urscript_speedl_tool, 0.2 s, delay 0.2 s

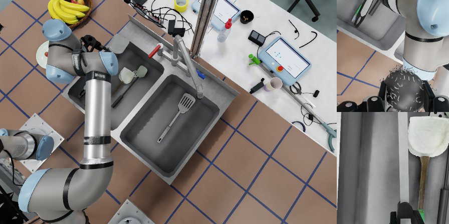R -364 780 344, -1 100 -1, 86 0 -51, 21. L -469 387 295, 42 85 -31, 90 -42 7, 40. Camera 976, -1 98 18, 100 1 0

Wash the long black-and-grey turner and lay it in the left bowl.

speedl(in_tool([0.000, 0.002, 0.000, 0.00, 0.00, 0.00]), a=5) # right
rq_move(254) # right
speedl(in_tool([0.000, 0.000, 0.000, 0.00, 0.00, 0.00]), a=5) # left
rq_move(255) # left
